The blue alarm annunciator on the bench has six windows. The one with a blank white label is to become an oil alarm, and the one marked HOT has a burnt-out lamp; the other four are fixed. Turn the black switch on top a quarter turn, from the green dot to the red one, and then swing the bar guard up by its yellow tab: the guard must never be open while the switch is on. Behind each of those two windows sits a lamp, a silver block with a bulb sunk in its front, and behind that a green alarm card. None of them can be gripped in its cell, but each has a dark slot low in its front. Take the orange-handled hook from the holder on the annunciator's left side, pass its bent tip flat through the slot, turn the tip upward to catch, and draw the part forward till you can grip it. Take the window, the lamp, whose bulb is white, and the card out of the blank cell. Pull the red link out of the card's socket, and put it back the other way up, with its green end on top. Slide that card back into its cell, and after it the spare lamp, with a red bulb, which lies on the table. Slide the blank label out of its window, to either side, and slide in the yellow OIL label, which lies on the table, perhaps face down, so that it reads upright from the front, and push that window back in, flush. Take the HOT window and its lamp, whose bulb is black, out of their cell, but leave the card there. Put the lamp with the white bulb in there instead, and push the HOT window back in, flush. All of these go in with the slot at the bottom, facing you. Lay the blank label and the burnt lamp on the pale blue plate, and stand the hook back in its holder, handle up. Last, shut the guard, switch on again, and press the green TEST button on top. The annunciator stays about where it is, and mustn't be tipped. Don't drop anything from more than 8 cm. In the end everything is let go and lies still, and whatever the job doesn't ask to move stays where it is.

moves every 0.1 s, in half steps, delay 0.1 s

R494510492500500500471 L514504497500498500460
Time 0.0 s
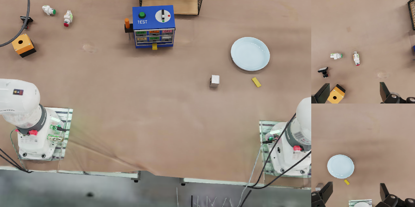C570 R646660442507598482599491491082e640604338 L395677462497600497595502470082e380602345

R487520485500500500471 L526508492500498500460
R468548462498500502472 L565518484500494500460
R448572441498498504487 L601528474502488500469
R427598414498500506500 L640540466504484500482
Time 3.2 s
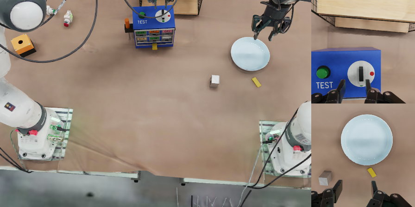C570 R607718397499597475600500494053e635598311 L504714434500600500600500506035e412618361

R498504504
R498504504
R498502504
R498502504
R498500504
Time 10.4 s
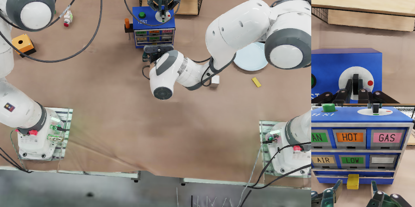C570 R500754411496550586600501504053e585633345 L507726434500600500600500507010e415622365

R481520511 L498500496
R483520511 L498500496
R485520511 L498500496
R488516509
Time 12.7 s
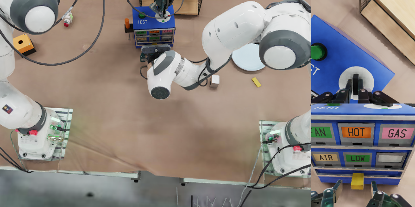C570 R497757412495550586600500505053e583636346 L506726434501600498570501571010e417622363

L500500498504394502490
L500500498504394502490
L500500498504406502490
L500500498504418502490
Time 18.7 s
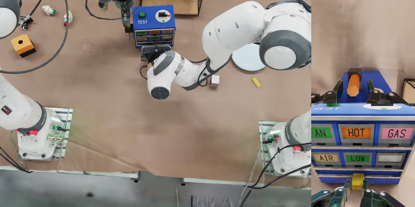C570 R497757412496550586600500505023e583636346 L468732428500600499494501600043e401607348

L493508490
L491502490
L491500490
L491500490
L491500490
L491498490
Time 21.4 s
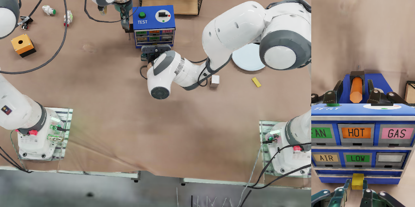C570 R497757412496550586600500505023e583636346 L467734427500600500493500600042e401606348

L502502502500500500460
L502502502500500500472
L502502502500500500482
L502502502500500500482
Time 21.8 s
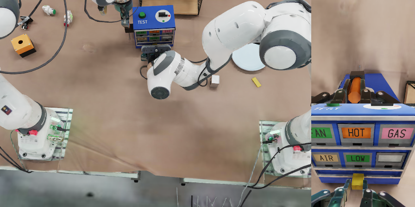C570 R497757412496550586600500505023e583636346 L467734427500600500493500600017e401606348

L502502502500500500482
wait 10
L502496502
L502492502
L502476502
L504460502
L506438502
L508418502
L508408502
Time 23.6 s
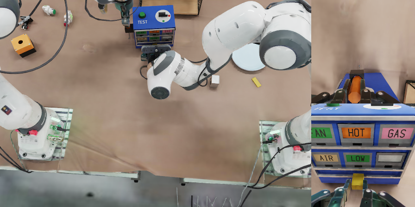C570 R497757412496550586600500505023e583636346 L467732427499600499493501600017e401606347

L504402498
L496418492
L492434492
L490454493
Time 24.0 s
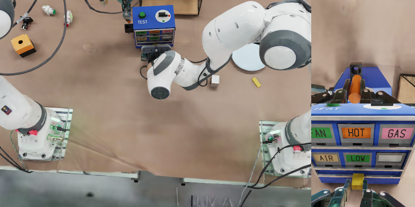C570 R497757412496550586600500505023e583636346 L469722428500600499493501600017e399605345

L489468491
L489474491
L489476491
L489476491
L489476491
L489476491
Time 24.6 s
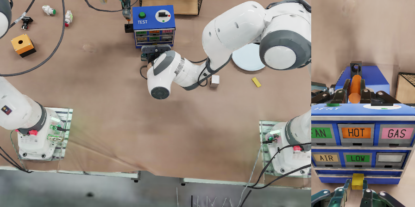C570 R497757412496550586600500505023e583636346 L469720428500600500493500600017e398604344

L489482491
L490490493
L492500494
L494508496
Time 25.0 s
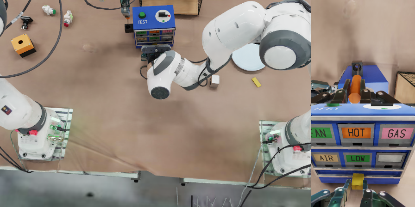C570 R497757412496550586600500505023e583636346 L469716428500600500493500600017e397603343

L496510496
L496508500
L500504502
L502500504
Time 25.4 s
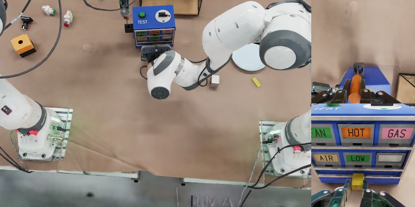C570 R497757412496550586600500505023e583636346 L468717427500600499493501600017e397603342

L502500504
L502500504
L502500504
L502500504
L502500504
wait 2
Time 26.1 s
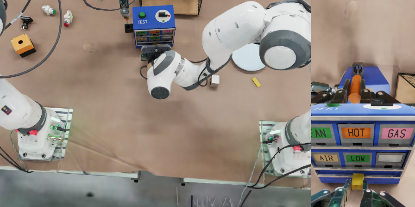C570 R497757412496550586600500505023e583636346 L468717427500600500493500600017e397603342

L500500500
L500498500
L500492500
L500486500
L500480500
L500474500
L500474498
L500472498
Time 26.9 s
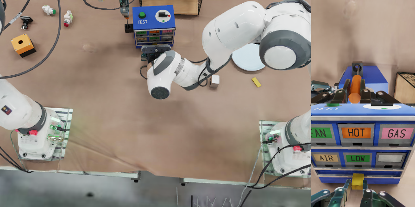C570 R497757412496550586600500505023e583636346 L468716427501600501493500600017e396603342

L500470498
L500500500500500500490
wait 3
L500502500
L500504500
L502506498
L502510498498500502490
L502510498
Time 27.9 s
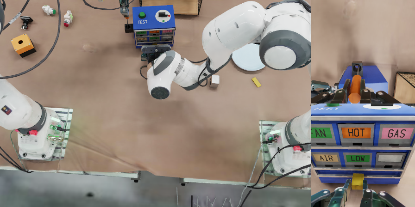C570 R497757412496550586600500505023e583636346 L468716427501600501493499600017e396603342

L504510498
L506508498
L506508500
L506508500
L506508500
L506506500
L506506500
L506506502
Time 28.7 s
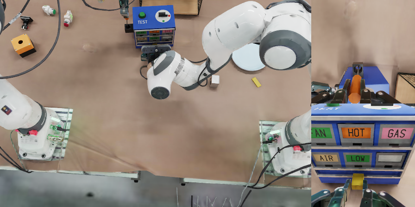C570 R497757412496550586600500505023e583636346 L468717427500600500493500600017e396603342

L506502502
L504500504
L504498506
L504496506
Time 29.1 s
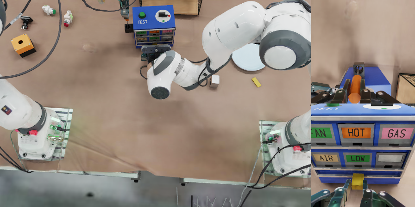C570 R497757412496550586600500505023e583636346 L468718426500600500493500600017e397603342

L504496504
hold
hold
hold
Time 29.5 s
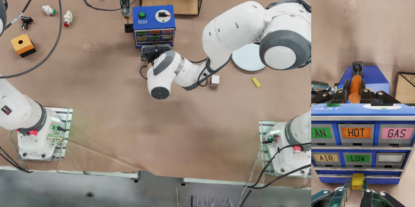C570 R497757412496550586600500505023e583636346 L469717427500600500493500600017e397603342

hold
L498498498
L498496498
L498490498
L498484498
L498486498
L496482496
L494480494
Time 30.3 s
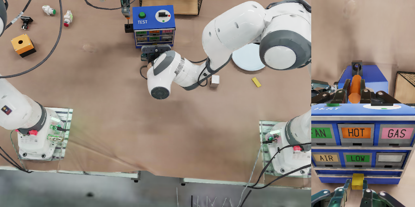C570 R497757412496550586600500505023e583636346 L469716428500600500493500600017e397603343

L494478494
L494474492
L494470492
L500500500
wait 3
L500502498
L500504498
L500506496
L498510494
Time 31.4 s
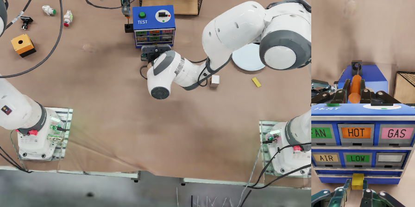C570 R497757412496550586600500505023e583636346 L469716428500600500493500600017e397603343

L498510494
L498510494
L498506496
L498504496
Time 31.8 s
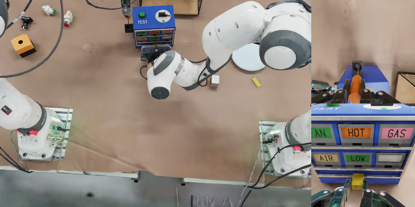C570 R497757412496550586600500505023e583636346 L469717427499600499493501600017e398604343

L498504496
L498502496
L498502496
L498502498
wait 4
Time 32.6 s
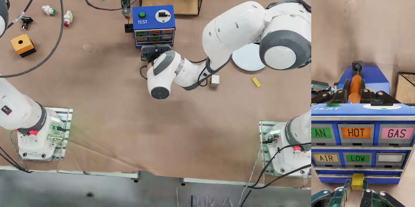C570 R497757412496550586600500505023e583636346 L469718427500600500493500600017e398604343

L498496498
L498496498
L498496498
L498496498
L498496498
L498496498
L498496496
L498498496
hold
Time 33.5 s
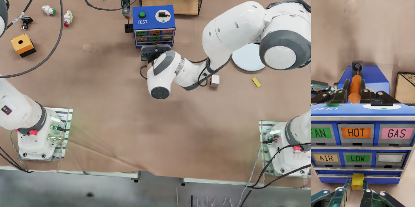C570 R497757412496550586600500505023e583636346 L469717427500600500493500600017e397604343

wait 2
L502498500
L502496502
L502490502
L502484502
L502486502
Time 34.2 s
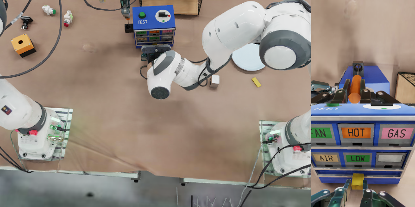C570 R497757412496550586600500505023e583636346 L469717427500600500493500600017e397603342

L500484500
L500482500
L500482500
L498480498
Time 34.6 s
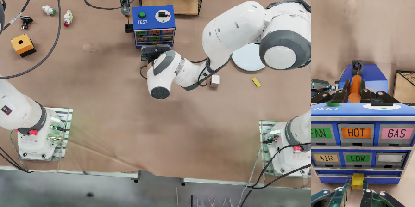C570 R497757412496550586600500505023e583636346 L469715427501600501493499600017e396603342

L498478498
L498480498
L498482498
L500488500
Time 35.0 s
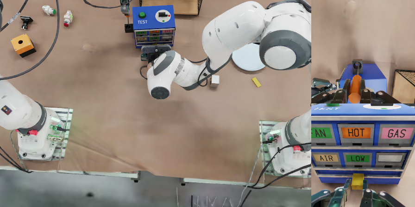C570 R497757412496550586600500505023e583636346 L469713427501600502493498600017e396602341

L500492500
L500494500
L500494500
L500494500
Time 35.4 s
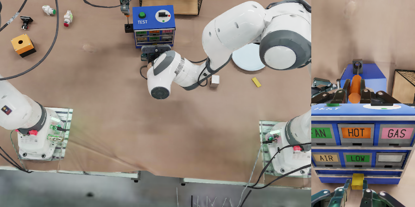C570 R497757412496550586600500505023e583636346 L469712427501600502493499600017e395602340

L502494502
L502496504
L502500504
L504504506
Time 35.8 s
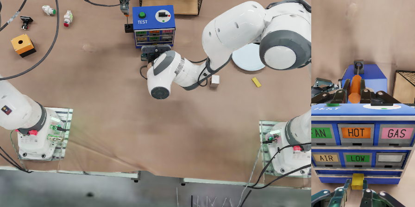C570 R497757412496550586600500505023e583636346 L469711427500600500493500600017e395602340

L504506506
L504508504
L504508504
L504506504
L504504504
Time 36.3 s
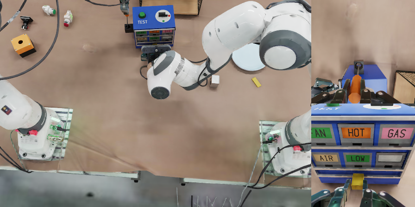C570 R497757412496550586600500505023e583636346 L469711427500600500493500600017e395602341

L504502504
hold
hold
hold
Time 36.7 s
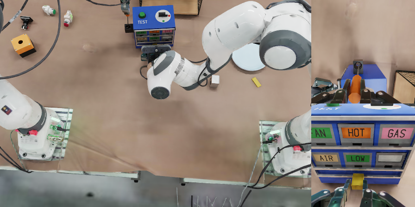C570 R497757412496550586600500505023e583636346 L469711427500600500493500600017e396603341

hold
R502500498 L500492500
R502498494 L500484500
R503494480 L494468496500504498490
R504488468 L488452493500510500490
R505478448 L467446482500532500490
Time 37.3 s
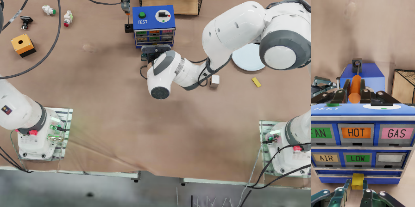C570 R497757412496550586600500505023e583636346 L470710428500600500493500600017e396603341

R506468430 L448442471502554500490
R507452415 L425454456502580500490
R507438407 L406470441502598500490
R507422407492502498490 L397490424502608500490
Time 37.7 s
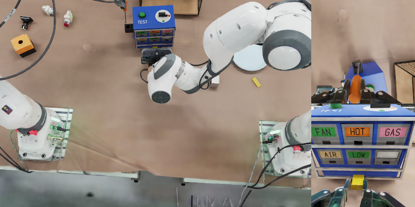C570 R498755406495550586600501505023e584633344 L466704427500600501520499598017e392601338

R505408412488502499490 L397502412502612500490
R504394424482500497490 L404510405504614498490
R502384436476498495490 L412514405506614496490
R501378452470496496490 L420518402506614496490
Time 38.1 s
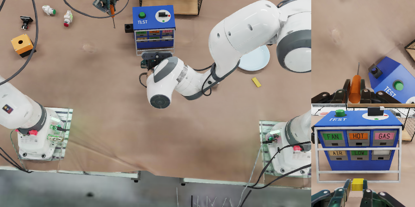C570 R498746395498556583600501503023e588625340 L453704418498600500569501573017e384598328

R500372468466494498490 L426522400508614496490
R497368486466494500490 L432524398510616495490
R496366502468494500490 L436526398514616495490
R495366522470496500490 L436528398514606497490
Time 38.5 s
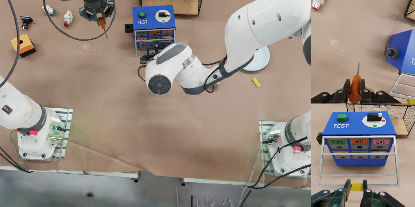C570 R499733390499571570600499503023e597616336 L444708407499600501597501524017e375597318

R494366536470496500490 L436528396516596497490
R491370557470498502490 L443522407514572495490
R488376573470498502490 L451518419512552495490
R487386589472498502490 L467510444510532495490
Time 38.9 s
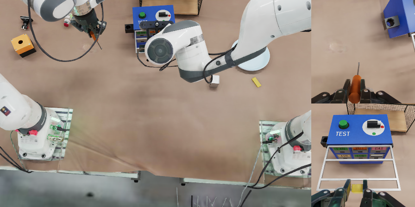C570 R499720391499583555600499504023e606610334 L437712395499600505598502482017e366599308

R486398603472498502490 L480504465508522496490
R485414613472498500490 L499506478506522506490
R485430619470498500490 L513508483505528518490
R485456615470498498490 L537518480506544536490
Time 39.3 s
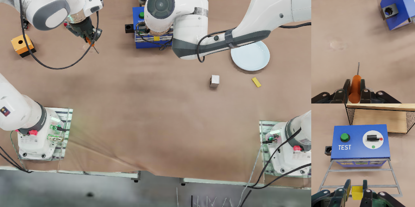C570 R499707401498591542600500503023e609610336 L434713391499600507596503473017e361600304

R484476605468498498490 L559528477507560550490
R485492593470496496490 L583536479511576557490
R487504585470496496490 L601542482515586559490
R486512575472496498490 L603546484525588557490
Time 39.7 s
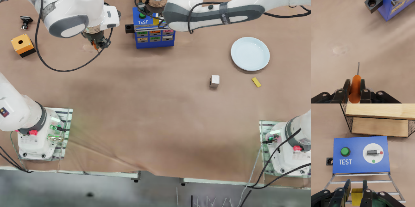C570 R498701413499595531600501503022e608614344 L441715387480596518582526449017e369599308

R488516567474496498490 L597544486533588554490
R489520553478496497490 L582536489547582551490
R490520541482496497490 L572526490559576547490
R491518525486494499490 L564518490570568538490
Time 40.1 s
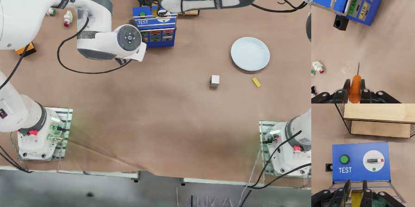C570 R498701422499597522600500502022e605620351 L456721386469582548541557429017e385598317

R493518512488494499490 L562516490578566530490
R494516504490494499490 L560516491581562519490
R494516500492494498490 L557522489583560513490
R494516500492494498490 L565534484571550508490
